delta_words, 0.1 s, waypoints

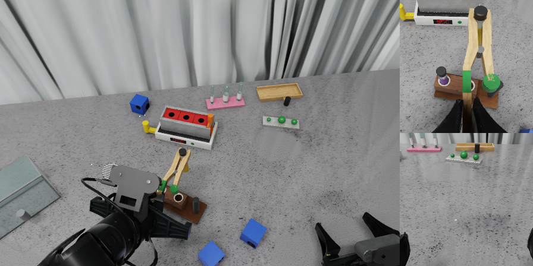R 307 602 214, -19 25 95, 98 -3 20, 100. L -80 497 224, 24 66 72, 96 -4 -28, 8. Camera 657, 0 80 60, 100 0 0

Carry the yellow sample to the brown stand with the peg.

R right 0 tipaway 0 L left 10 down 21 near 29 ccw 1 tipleft 2 close 8
